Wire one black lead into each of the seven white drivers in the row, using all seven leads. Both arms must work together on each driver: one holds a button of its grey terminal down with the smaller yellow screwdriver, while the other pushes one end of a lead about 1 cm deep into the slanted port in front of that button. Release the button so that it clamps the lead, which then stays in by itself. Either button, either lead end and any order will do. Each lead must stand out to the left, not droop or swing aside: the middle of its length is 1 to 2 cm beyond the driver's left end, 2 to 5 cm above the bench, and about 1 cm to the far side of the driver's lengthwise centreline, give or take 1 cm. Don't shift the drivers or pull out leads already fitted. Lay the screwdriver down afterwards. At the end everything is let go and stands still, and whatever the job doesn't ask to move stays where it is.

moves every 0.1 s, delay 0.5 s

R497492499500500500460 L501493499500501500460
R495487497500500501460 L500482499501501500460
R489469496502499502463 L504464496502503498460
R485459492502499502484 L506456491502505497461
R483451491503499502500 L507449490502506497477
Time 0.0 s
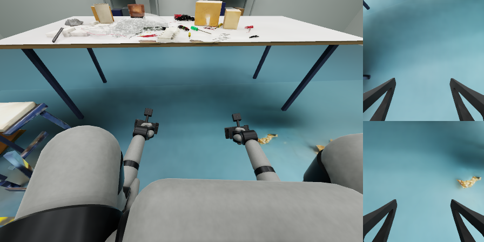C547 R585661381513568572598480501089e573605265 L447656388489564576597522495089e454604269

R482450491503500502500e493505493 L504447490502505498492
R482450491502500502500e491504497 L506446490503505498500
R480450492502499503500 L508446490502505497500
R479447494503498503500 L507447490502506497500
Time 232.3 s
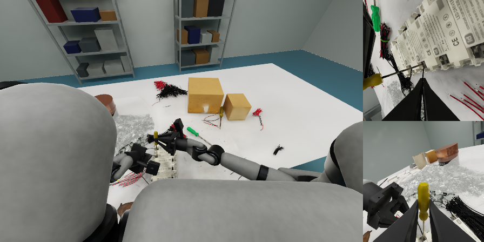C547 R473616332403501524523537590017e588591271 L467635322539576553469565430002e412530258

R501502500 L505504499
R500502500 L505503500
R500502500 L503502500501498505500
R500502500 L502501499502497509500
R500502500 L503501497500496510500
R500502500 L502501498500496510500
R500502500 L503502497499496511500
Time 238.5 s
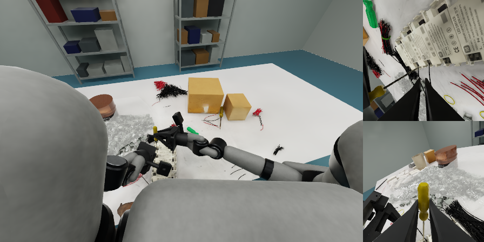C547 R473609333403506524525537589017e591587273 L471626319515581557461558429007e414526259

R498496500
R499497500
R499498500
hold
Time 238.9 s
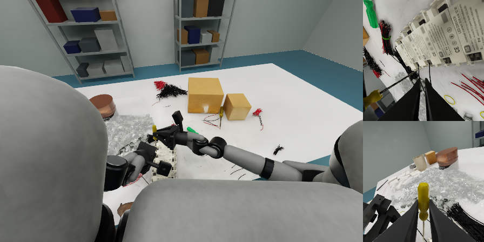C547 R472606333403505524524537590017e591587273 L471626319515580558461558429007e414526259

hold
hold
R507500501 L504501501499499497511
R515498503501502499490 L507501502498498495511
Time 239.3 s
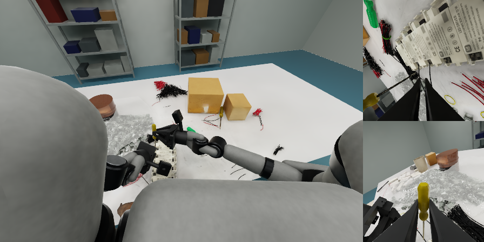C547 R472605333403504524524537590017e592587273 L471626319515580558461558429007e414526259

R527497505502504498490 L512500503496497492507
R536498508502506497490 L518501501494497489500
R537498508502505496490 L519501500494497489500
R536498508502505496490 L520501500494497489500
R537496508502506497490 L522501501494497488500
R539496508502506497490 L522500501494497487500e503503510
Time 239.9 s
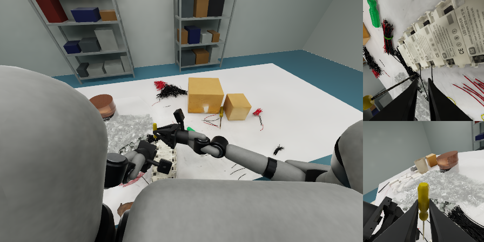C547 R476603333404503526525536590017e595584272 L472626320518581556466558426017e414527260

R526500505501503497490 L515501499496499492500e503500508
R526500505501503497490 L511500503498499494500
R531496505501504497490 L515500504496497491500
R539495508502506496490 L519500504494497489500
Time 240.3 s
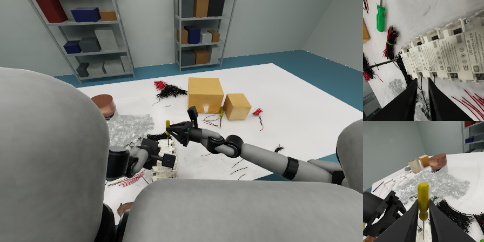C547 R490600336406505534533533588017e604577269 L478626322527582550479556420018e414528261

R526500505501504497490 L512502500496498493500
R525500504501503497490 L511504498496498493500
R531497504502504497490 L515503500494497490500
R539496505503506496490 L518502502494497488500
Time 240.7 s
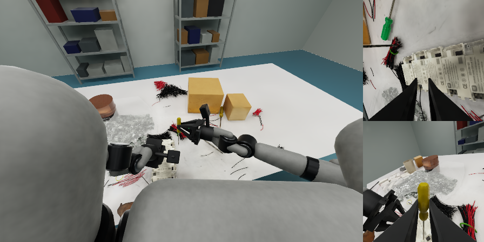C547 R501598337408507538539531587017e610570265 L485625322537581546490553416018e414529264

R525500502501503497490 L512503500496498493500e503504507
R525500502501503497490 L515504498496498494500e504506510
R531498503502504497490 L523501499495497492500
R540497504502505496490 L529500500495497489500
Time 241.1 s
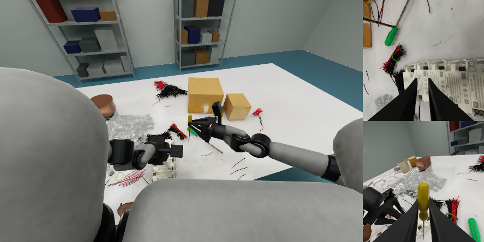C547 R511596339410509544544528585017e615563262 L489625322544579543498549413018e414530265

R525500501501503497490 L518501500497498493500
R523499501501503497490 L522505494496497495500
R528496501502504498490 L531504494495495494500
R537497502502505496490 L542503492494496492500
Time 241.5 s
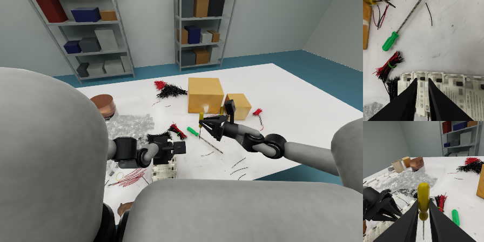C547 R524594341415511551552524582017e619552259 L497625323552576539508541409018e415534269

R525500501501502497490 L531501493496498494500
R524499501501502497490 L530500493497497494500
R530498502501503497490 L533501494496495493500
R537498502501504496490 L543501491494496491500
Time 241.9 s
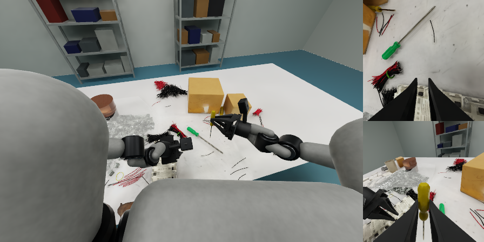C547 R534593341418512555557521579017e621544256 L504626323556573539516536408018e417538272

R527500501501503497490 L532501492496498494500
R526500501501503497490 L530502493496497494500e510534502
R530498501501504497490 L532504494495495494500e514542500
R537497502501505496490 L541503489494495492500
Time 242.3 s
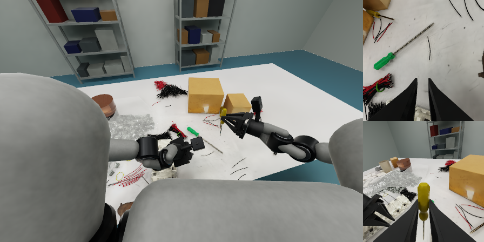C547 R545591342421513560561518577017e622536253 L515626321559571539524530408018e420547277

R526499501501503497490 L533500489495497493500
R526499501501502497490 L531500494496497493500
R530498501501503497490 L531504496496495494500e521544491
R537497503502505496490 L539504491494495493500e528552485
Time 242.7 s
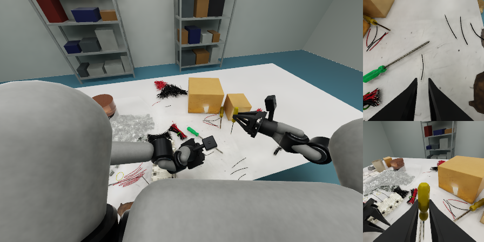C547 R558589343426515566567515572017e621528251 L529627320562568539534522408018e425560280

R526498501501503497490 L531501490496497493500
R526498500501503497490 L530502494497497494500
R532496501502504497490 L530508502497496496500e530536485
R539496503502505496490 L537509500496496494500e537541480
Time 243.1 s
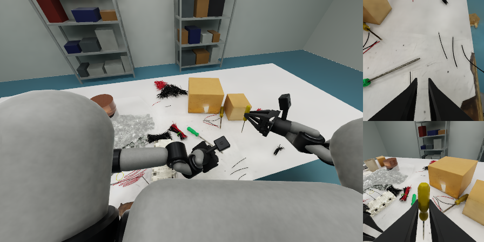C547 R568588343430515569571512569017e621523250 L541627317566564539539514409018e431572281

R524498501501502497490 L527506494496498495500
R520498500501502498490 L519511498498500498500
R521498500501502498490 L517514507
R524498501500502497490 L517514508500500499500e522519486
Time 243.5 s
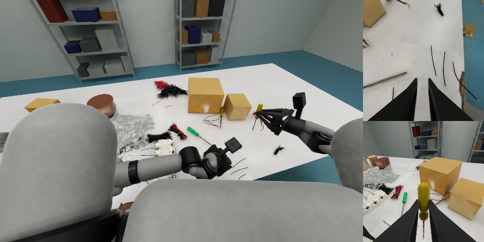C547 R581586344436516575577507564017e619518248 L554628316568561540546506412018e442587276

R519498501500502498490 L516507506e521521481
R515499500 L514510499497500498500
R511500499501501499490 L511509499
R510500499 L507507501
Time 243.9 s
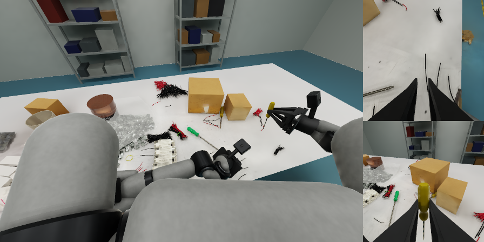C547 R591584345440516578580504560017e619516248 L563633316569561539548502412018e452596271

R508501500 L506506503e512511486
R509501500500501498490 L506506503e513513483
R507500500 L507507498
R508500500 L508505499
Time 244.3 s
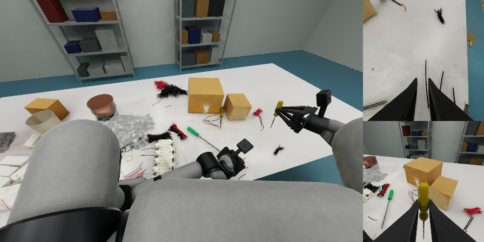C547 R597583345442517580581503558017e618515247 L568635318570559540549500413018e457601268

R508500500 L505505501
R504500499 L502503500e506506492
Le504505491
L502501497
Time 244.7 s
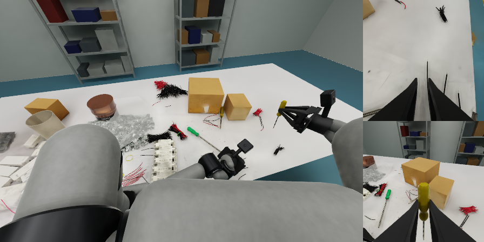C547 R600583345444517581582502557017e618515247 L570637320570559540549500413018e461603265

L502498498
L502498499
L502500498
L500501499
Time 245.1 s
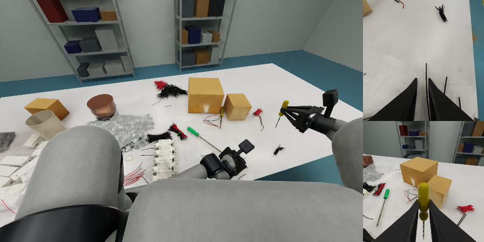C547 R602583346445517582583502556017e618515247 L571639320570559540549500413018e463604264

hold
hold
L500502500
L500502500
